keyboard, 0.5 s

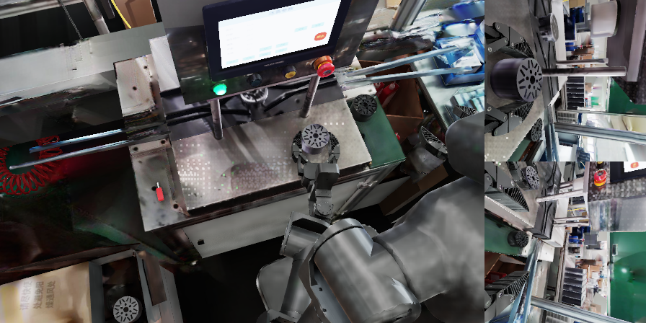R 482 839 463, -50 26 82, 85 -1 53, 105. L 204 964 472, 3 14 99, 100 1 -3, 74. Camera 1423, 0 93 38, 100 0 0

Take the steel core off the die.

L> d1 f12 s2 x14
